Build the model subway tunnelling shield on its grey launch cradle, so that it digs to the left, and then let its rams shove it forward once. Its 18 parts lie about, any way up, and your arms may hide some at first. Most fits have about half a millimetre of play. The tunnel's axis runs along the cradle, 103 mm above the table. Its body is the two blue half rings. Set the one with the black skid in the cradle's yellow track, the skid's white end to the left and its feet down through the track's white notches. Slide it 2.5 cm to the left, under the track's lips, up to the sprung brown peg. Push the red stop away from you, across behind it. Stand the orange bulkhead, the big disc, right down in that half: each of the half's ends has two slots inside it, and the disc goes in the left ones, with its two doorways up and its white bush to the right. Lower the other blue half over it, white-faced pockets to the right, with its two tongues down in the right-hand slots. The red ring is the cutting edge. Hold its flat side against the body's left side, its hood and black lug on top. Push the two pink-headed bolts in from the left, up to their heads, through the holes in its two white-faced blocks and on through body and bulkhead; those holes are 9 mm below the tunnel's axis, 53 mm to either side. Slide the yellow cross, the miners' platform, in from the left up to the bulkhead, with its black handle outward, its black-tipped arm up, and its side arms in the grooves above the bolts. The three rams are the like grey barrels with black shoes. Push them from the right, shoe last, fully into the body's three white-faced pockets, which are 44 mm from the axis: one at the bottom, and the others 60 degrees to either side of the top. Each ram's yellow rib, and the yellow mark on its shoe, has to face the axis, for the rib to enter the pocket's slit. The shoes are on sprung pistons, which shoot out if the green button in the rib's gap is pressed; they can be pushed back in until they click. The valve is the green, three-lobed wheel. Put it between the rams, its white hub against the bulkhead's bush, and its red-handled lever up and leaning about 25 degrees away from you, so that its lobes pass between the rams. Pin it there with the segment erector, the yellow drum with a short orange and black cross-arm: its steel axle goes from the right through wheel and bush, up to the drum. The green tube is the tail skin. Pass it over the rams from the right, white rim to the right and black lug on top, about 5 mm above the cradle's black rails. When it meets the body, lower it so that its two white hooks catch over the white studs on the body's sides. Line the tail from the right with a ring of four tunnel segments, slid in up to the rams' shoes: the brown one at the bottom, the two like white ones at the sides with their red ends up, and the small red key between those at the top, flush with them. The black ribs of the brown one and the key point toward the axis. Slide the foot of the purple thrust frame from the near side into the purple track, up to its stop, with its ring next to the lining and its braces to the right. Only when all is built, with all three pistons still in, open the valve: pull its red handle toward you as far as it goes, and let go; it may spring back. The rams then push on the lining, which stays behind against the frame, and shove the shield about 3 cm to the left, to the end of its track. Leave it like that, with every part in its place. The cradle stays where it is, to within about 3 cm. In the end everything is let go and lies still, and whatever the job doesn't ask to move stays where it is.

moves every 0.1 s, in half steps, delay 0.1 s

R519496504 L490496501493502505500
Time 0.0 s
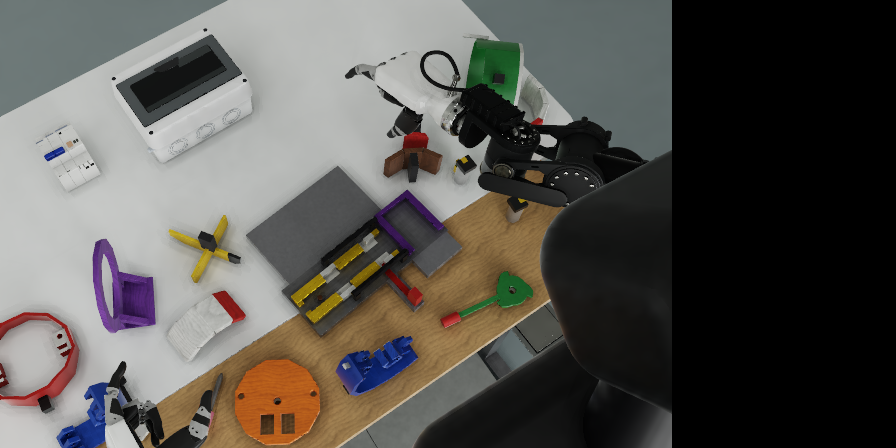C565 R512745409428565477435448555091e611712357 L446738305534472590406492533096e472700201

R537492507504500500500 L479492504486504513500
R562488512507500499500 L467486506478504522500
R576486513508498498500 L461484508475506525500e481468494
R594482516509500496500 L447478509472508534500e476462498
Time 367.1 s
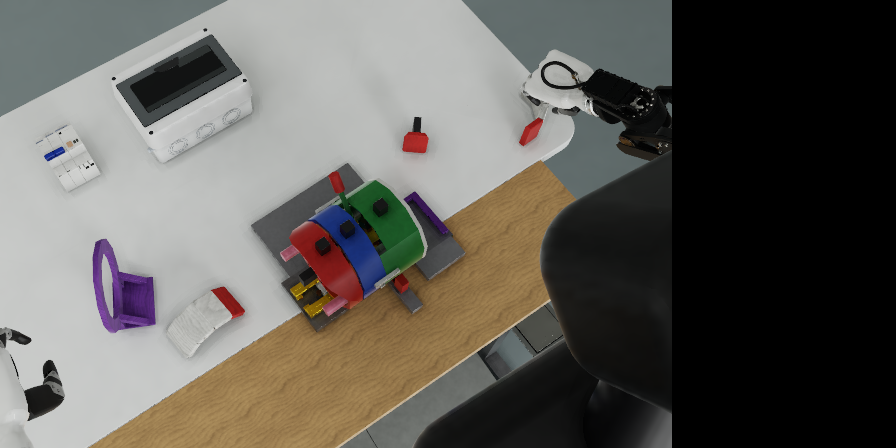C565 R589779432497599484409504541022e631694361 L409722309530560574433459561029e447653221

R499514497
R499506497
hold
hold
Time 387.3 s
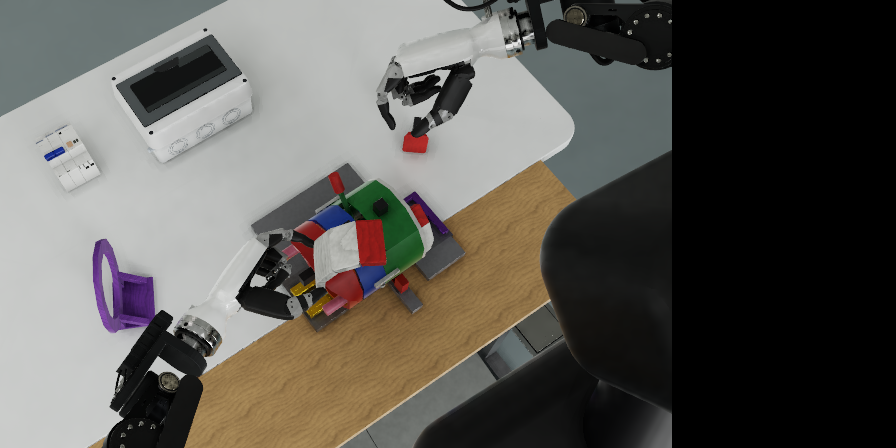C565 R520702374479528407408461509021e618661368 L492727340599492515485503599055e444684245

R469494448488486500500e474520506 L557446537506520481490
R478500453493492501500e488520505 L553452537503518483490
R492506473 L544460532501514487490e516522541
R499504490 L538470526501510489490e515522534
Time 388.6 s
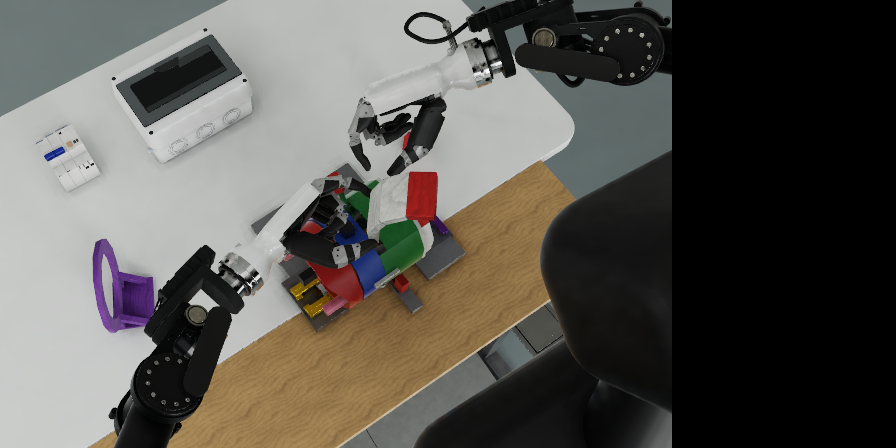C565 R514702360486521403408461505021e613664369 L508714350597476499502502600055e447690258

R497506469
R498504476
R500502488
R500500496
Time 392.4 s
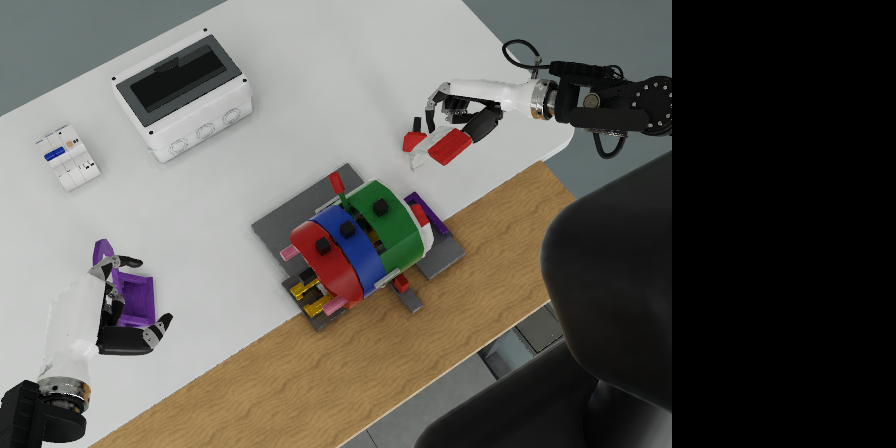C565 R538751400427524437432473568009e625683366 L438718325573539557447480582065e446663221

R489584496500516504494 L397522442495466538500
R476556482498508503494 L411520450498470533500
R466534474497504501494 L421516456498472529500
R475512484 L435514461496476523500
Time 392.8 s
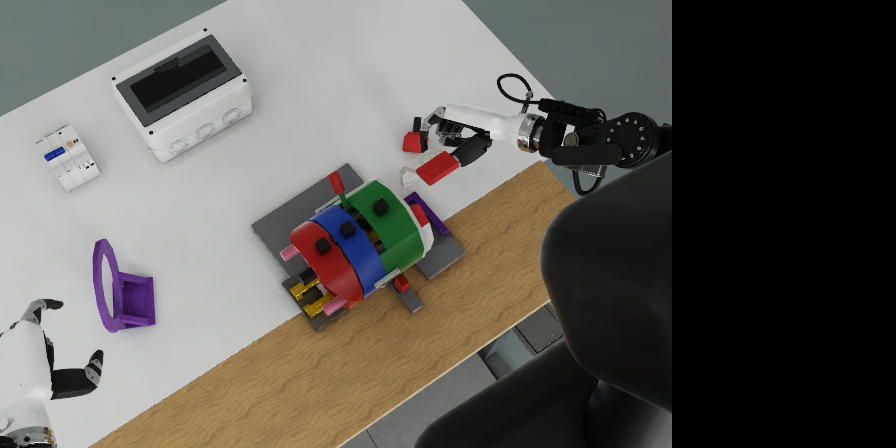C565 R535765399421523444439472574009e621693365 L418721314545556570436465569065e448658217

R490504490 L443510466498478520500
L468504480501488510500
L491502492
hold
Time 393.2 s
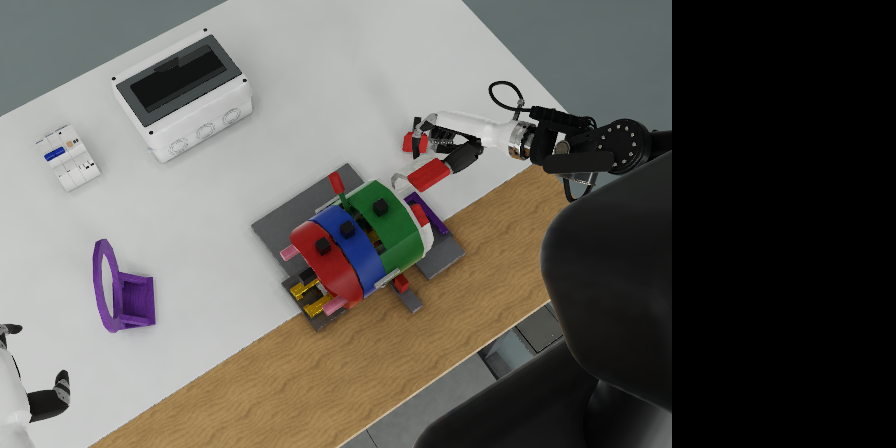C565 R533766398420523444440472574009e619694365 L409722309530560574433459561065e449658216

hold
hold
R495500497
R491500492
R486500488
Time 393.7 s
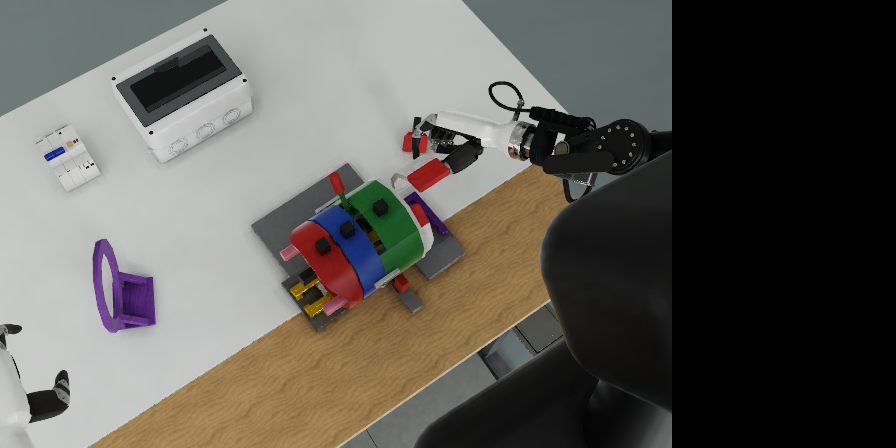C565 R533766397420523444440472575009e619694365 L409722309530560574433459561065e449658216

R485500487503498499494
R485498489
R487498490
R491500492
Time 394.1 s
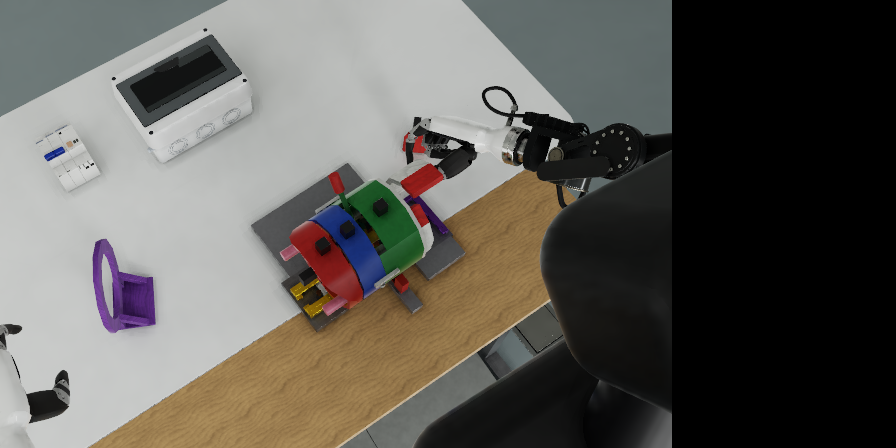C565 R530766396420523444440472574009e618695365 L409722308530560574433459561065e449658216

R491500492
R491500492
R489500491
R492500493
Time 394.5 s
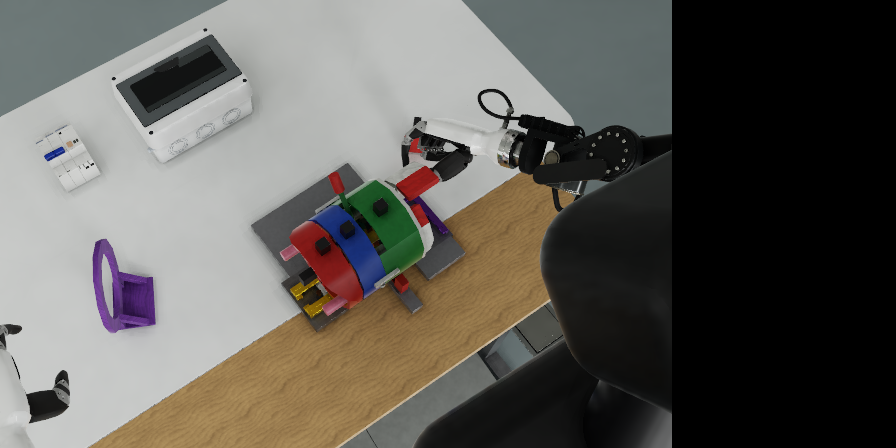C565 R529766394420523444440472574009e617695365 L409722308530560574433459561065e449658216

R495500497
hold
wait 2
R495500497
R491500492
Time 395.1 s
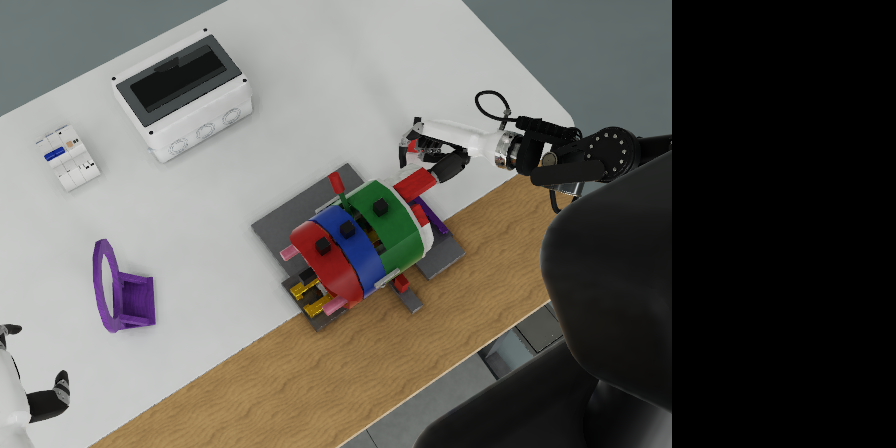C565 R528766394420523444439472574009e617695365 L409722308530560574433459561065e449658216

R487500490
R488500489497498501494
R487498490
R489498491
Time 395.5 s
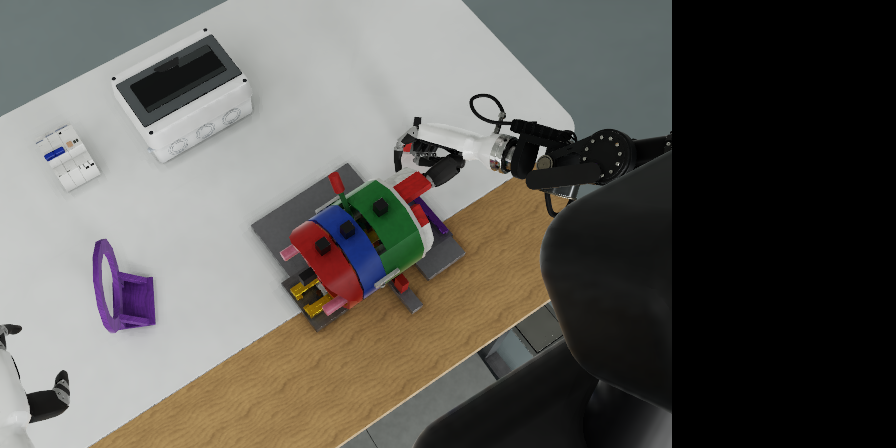C565 R526766392421523443439472574009e616695365 L409722308530560574433459561065e449658216

R491498495
R495500497
hold
hold
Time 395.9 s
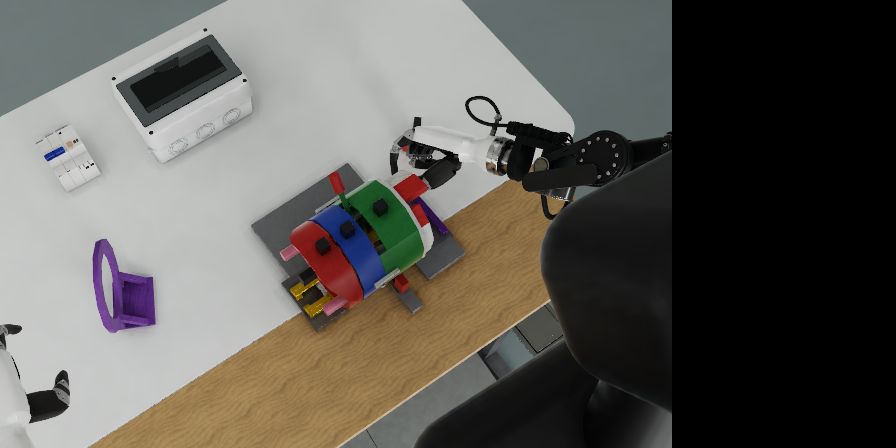C565 R524766391421523443439472574009e615696365 L409722308530560574433459561065e449658216

hold
R495498497
R488498493
R485500487
R485500487
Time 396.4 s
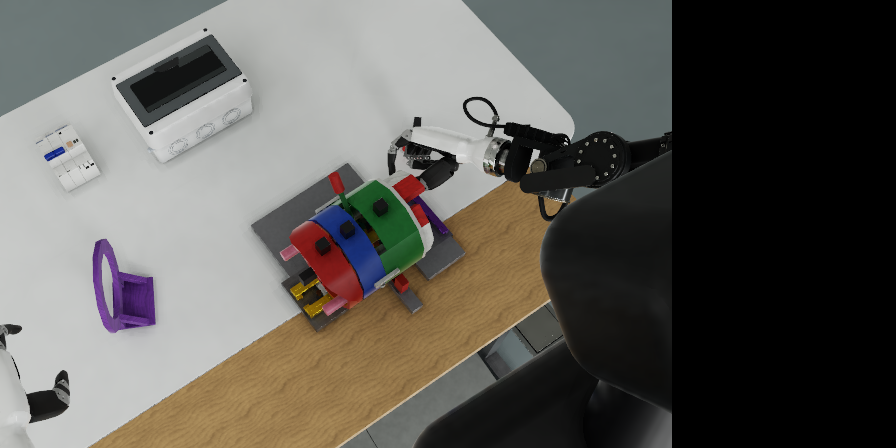C565 R523766390421523444439472574009e614696365 L409722308530560574433459561065e449658216

R485500487
R483500486
R483500486
R485500487
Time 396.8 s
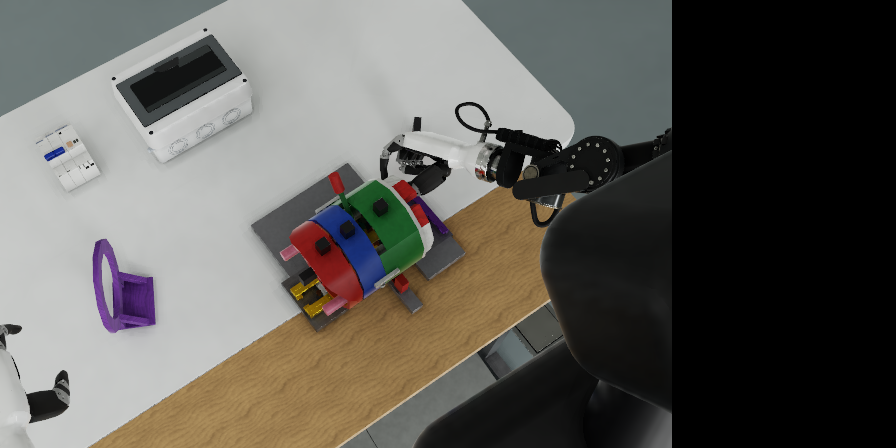C565 R520766388421523444439472574009e613696365 L409722308530560574433459561065e449658216

R491500492
R496500495
hold
hold
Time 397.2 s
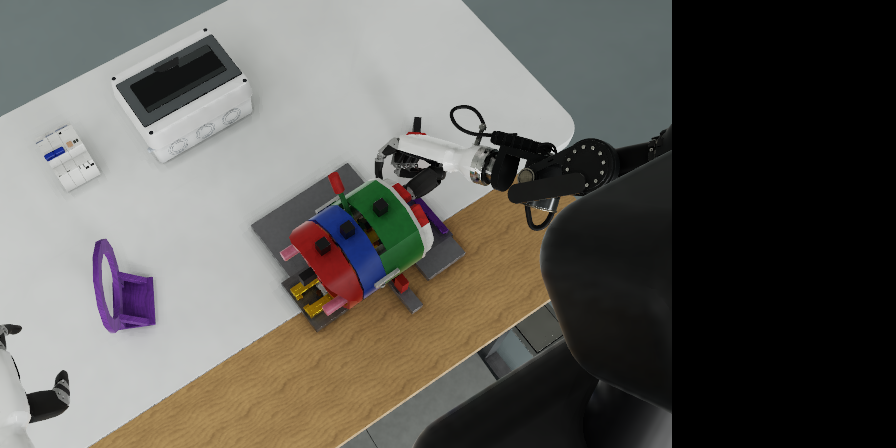C565 R518766387421523443439472574009e611697365 L409722308530560574433459561065e449658216

R499502497497500498494
R498502499495500497494
R498502499495500497494
R499502502493500496494
R499504502493500496494
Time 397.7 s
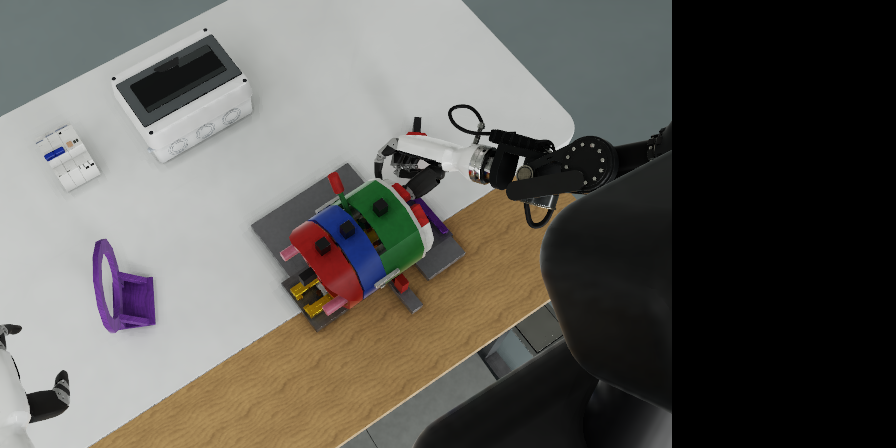C565 R518767387421522443439476575009e611696366 L409722308530560574433459561065e449658216

R498502503493500496494
R498502503493500496494
R498500503494500494494
R498502503494500494494
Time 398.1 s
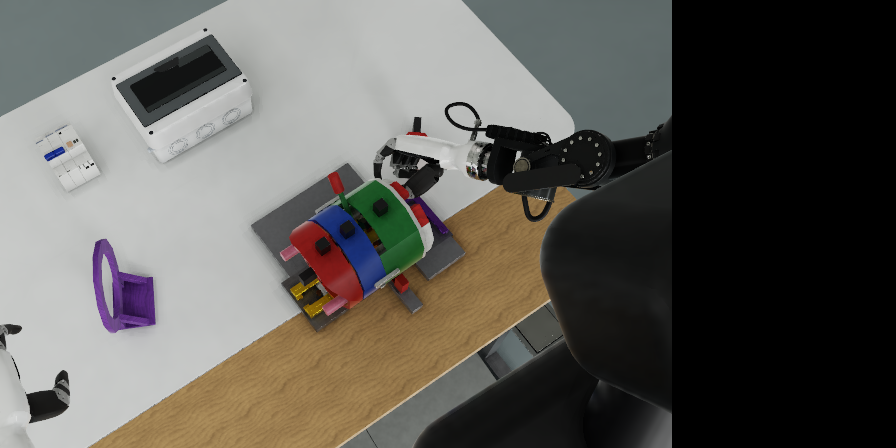C565 R518767387422522441438481576009e610696366 L409722308530560574433459561065e449658216

R496502503495500497494
R499502502495500497494
R499502502493500496494
R498502503493500496494
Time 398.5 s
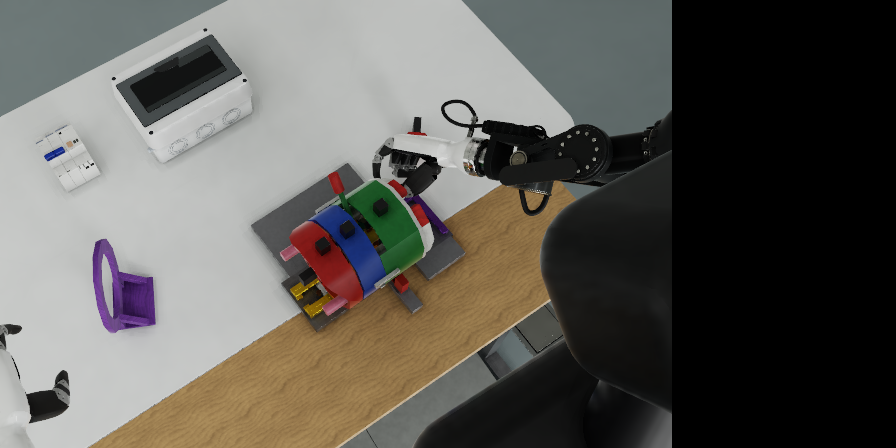C565 R518768388423522440437486576009e609695366 L409722308530560574433459561065e449658216

R498502503494502494494
R498502503494502494494
R497502501493500496494
R499502502493500496494
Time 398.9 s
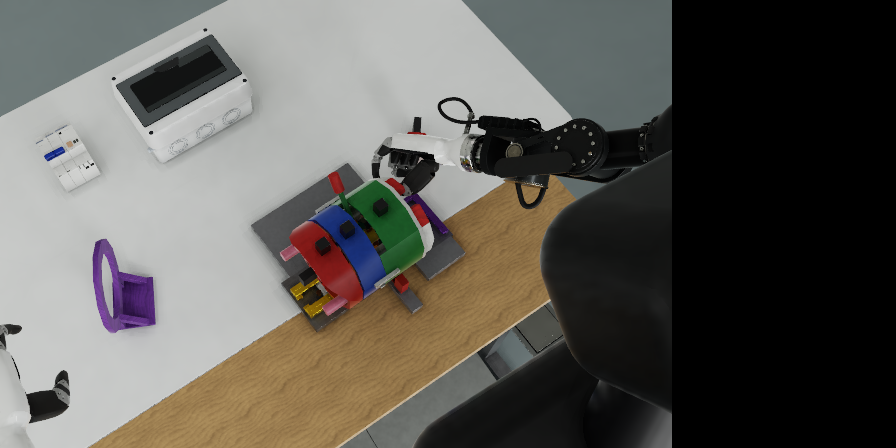C565 R518768388423522440437492577009e608694367 L409722308530560574433459561065e449658216

R499502502493500496494
R498502503493500496494
R498502503494500494494
hold
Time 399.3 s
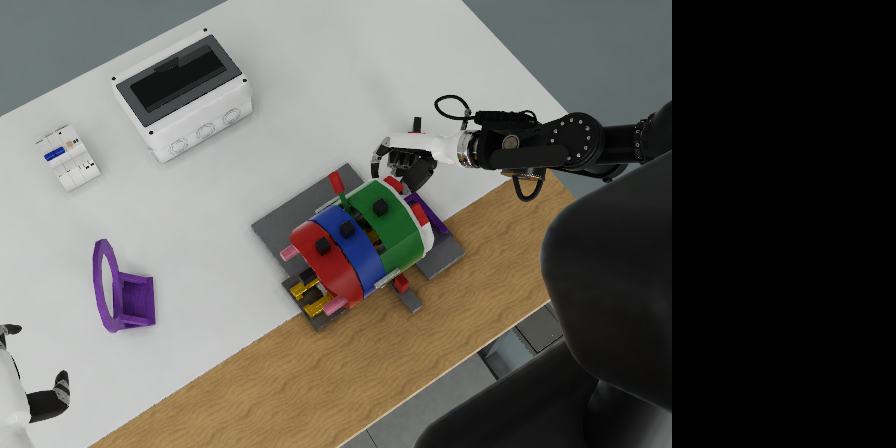C565 R517769388424522439437497577009e606694367 L409722308530560574433459561065e449658216

hold
hold
hold
R500500500500500500520
R500500500500500500520
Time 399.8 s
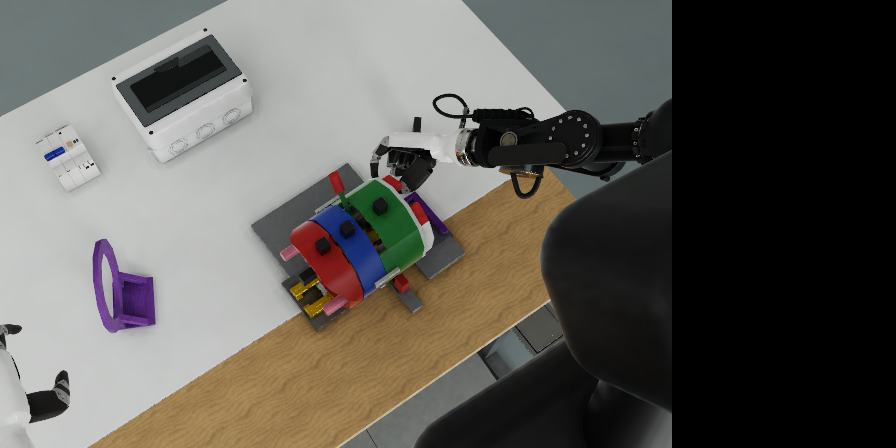C565 R517769389424522438437499577009e606694367 L409722308530560574433459561066e449658216

R500500500500500500513
R500500500500500500505
hold
hold
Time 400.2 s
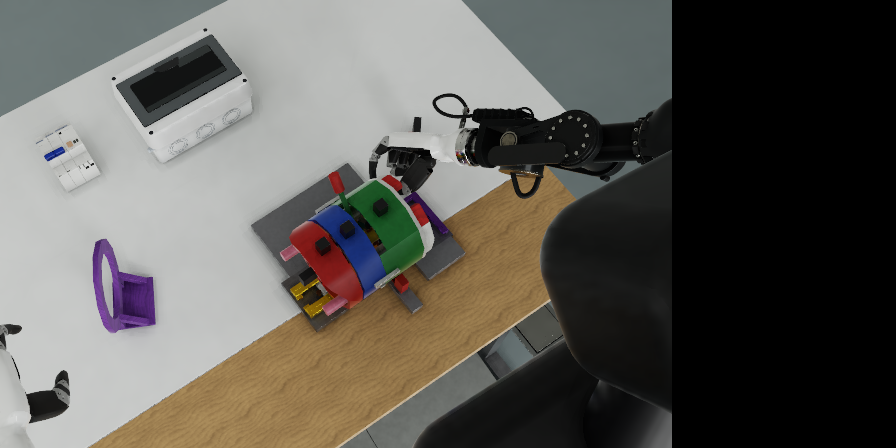C565 R517769389424522439437499577020e606693367 L409722308530560574433459561066e449658216

R516496512500500500505
R532492525500500500505
R551488544506498497500
R560486552513496493500
R548490554528486486500
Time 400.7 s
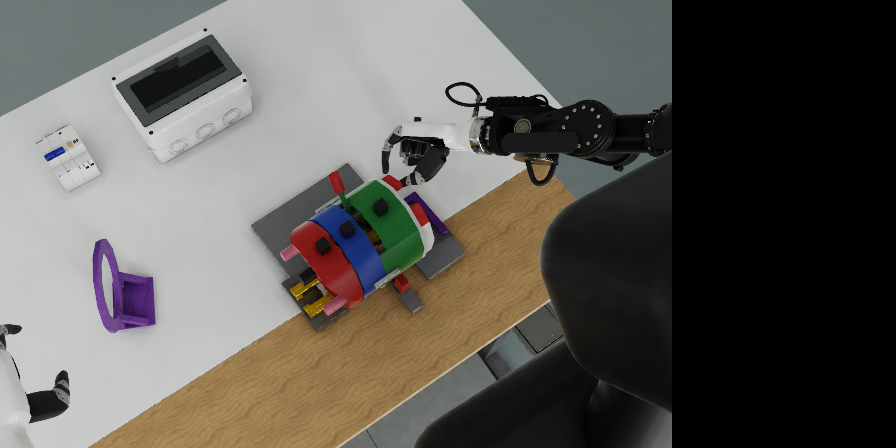C565 R524767394426524438435498576022e609691368 L409722308530560574433459561066e449658216

R532496550540478477500
R515494547547472474500
R509496549550472476500
R507498550550470476500
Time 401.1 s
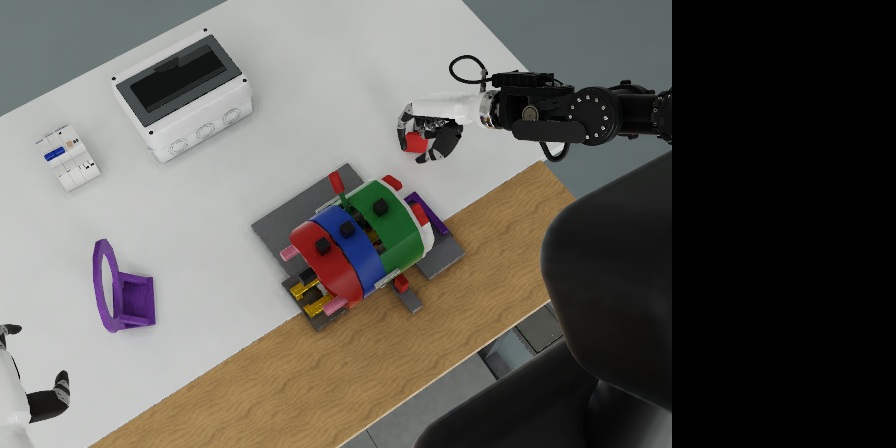C565 R531767404442554438423489562022e608686369 L409722308530560574433459561066e449658216

R508502551550470473500
R507500552551472474500
R507502552552472477500
R507504545549470475500e480504498
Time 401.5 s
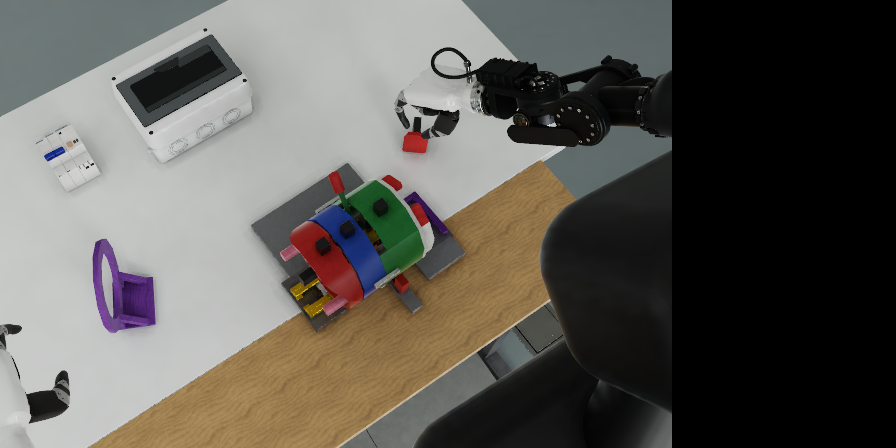C565 R533767415467583455409485539022e602683369 L409722308530560574433459561066e449658216

R507506541547472474500
R506506531540476479500
R507508525535478478500
R505508524530480480500
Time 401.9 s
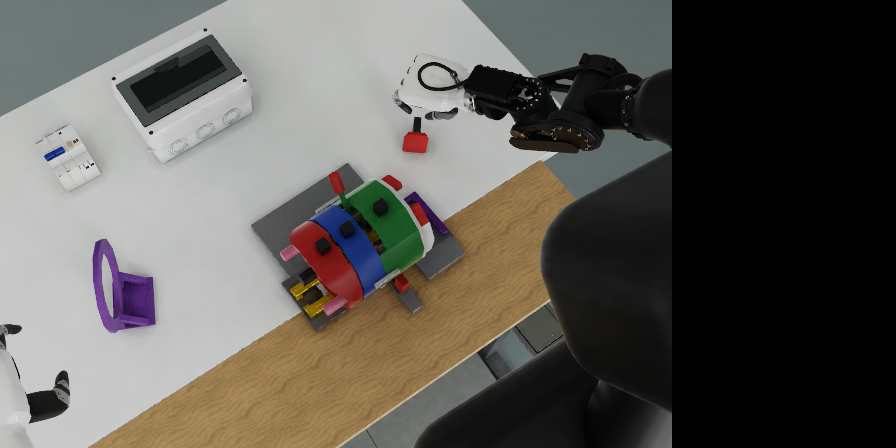C565 R535768423490597480402493517022e598684369 L409722308530560574433459561066e449658216

R503510520526482482500
R501522514519488486500
R499536506514492492500
R500528500507496495500
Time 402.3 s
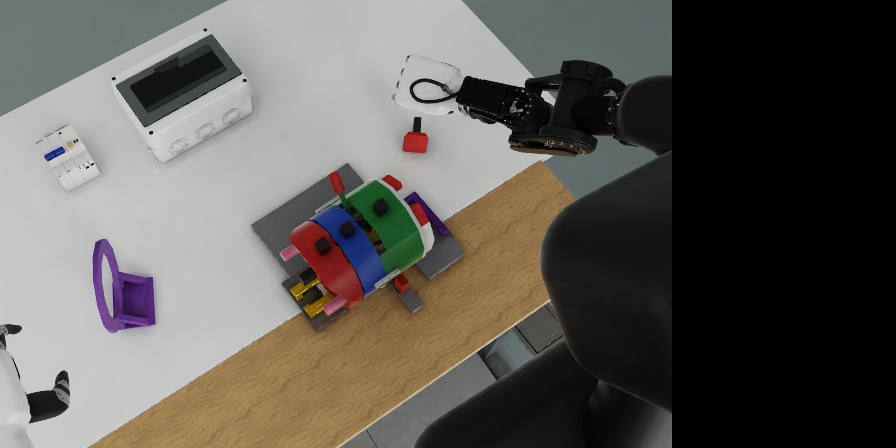C565 R535771427502600496400502506022e594686368 L409722308530560574433459561066e449658216

R502514497
hold
hold
hold
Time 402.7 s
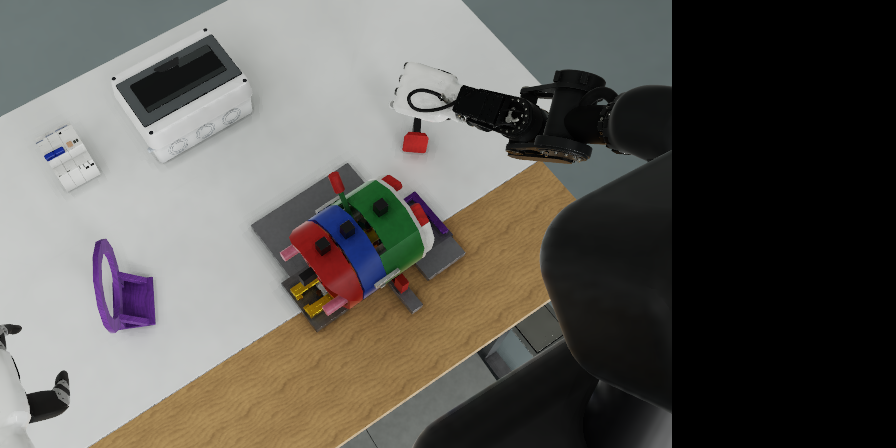C565 R535773427504600498400504505022e592689367 L409722308530560574433459561066e449658216

R503516499
R503528499
R502538497
R500536496
R498530495
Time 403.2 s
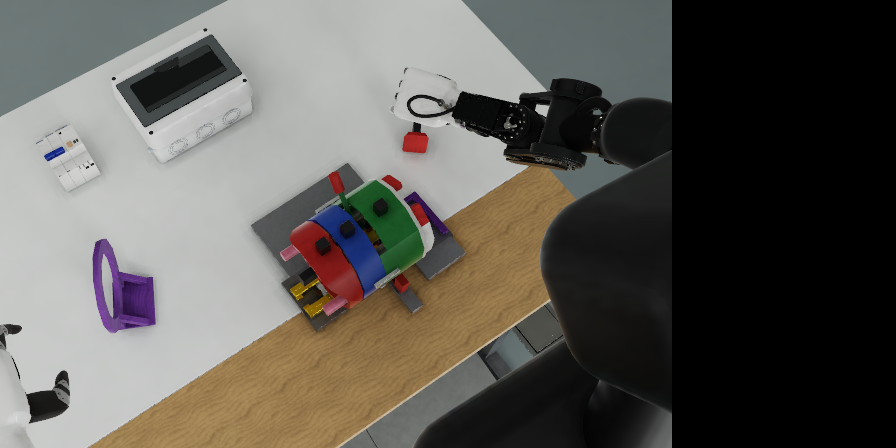C565 R535778428504600499400504505022e591693365 L409722308530560574433459561066e449658216

R498524495
R499514497
R499506497
hold
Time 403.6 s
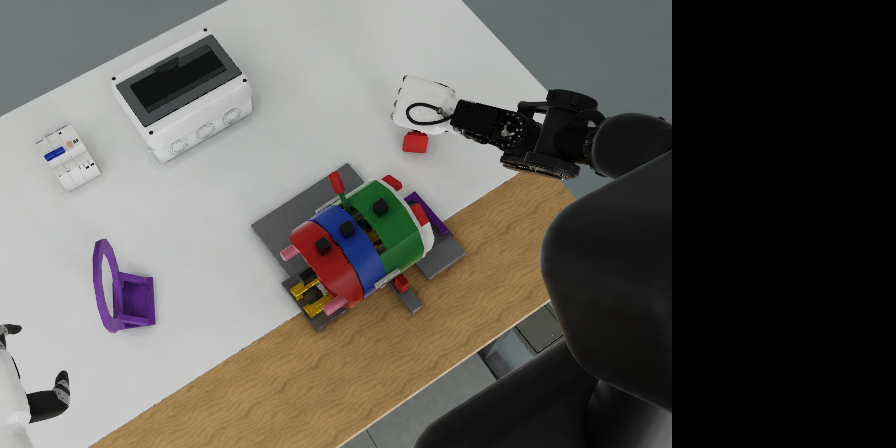C565 R535782427504600499400504505022e590697363 L409722308530560574433459561066e449658216

hold
R499500497497500501475
R499500497497500501475
R500500500500500500493
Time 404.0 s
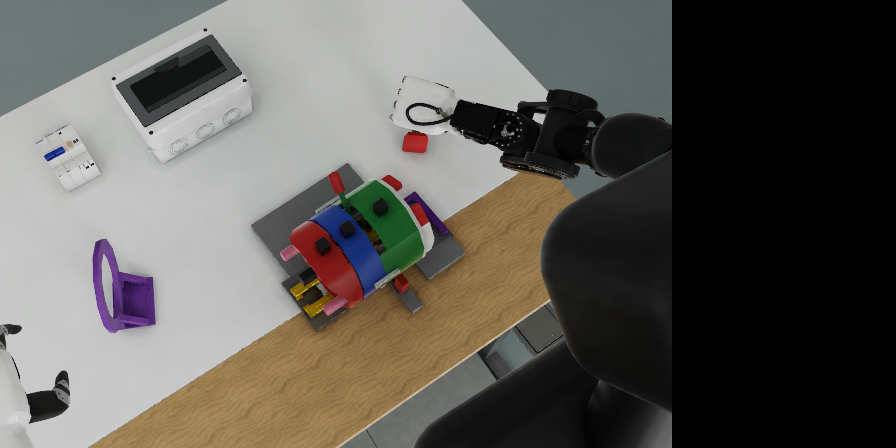C565 R535782427504600498400504505010e590697364 L409722308530560574433459561066e449658216

R502500501500500500493
R502500501500500500493
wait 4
R500480500
R500462500
R503444499492504507493
R507438492482508511493
